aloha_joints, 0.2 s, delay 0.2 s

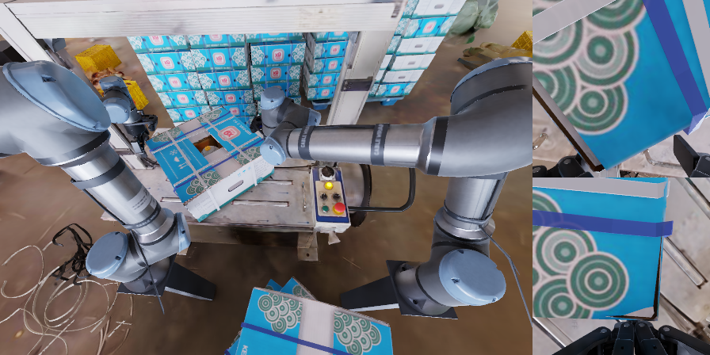R joints -28 -117 -87 -63 84 14, 461 33 137, 12 0 -99, 73 -68 9, 0. L joints -60 -100 -109 -65 98 104, 484 635 133, -12 8 -99, -96 -27 10, 88. Camera -115 3 757, 59 7 -80, 7 -100 -4
[-1.053, -1.747, -1.902, -1.126, 1.703, 1.808, 1.00, -0.495, -2.039, -1.521, -1.091, 1.462, 0.239, 0.00]

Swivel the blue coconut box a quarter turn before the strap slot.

[-1.054, -1.737, -1.900, -1.172, 1.725, 1.779, 1.00, -0.504, -2.036, -1.523, -1.077, 1.465, 0.208, 0.00]
